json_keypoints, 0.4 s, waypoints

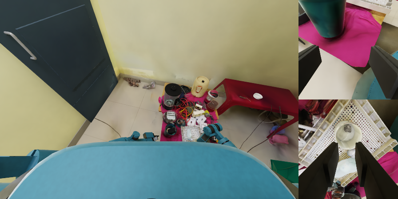R 319 -458 145, 0 0 -100, -65 76 0, 21. L 328 -86 97, 24 -75 -62, -95 -30 0, 59. Base. Camera 64 2 1095, 60 0 -80, 0 -100 0
{"right": {"points": [319.0, -457.4, 264.6, 332.8, -473.4, 144.6, 306.1, -441.8, 144.5]}, "left": {"points": [299.5, 4.0, 171.4, 290.3, -97.5, 96.7, 366.0, -73.6, 97.0]}, "base": [0.0, 0.0, 0.000]}

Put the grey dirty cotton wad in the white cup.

{"right": {"points": [319.4, -457.3, 272.6, 333.8, -474.6, 152.6, 305.2, -440.6, 152.5]}, "left": {"points": [299.4, 4.9, 170.9, 289.2, -97.1, 96.8, 365.5, -73.0, 96.4]}}
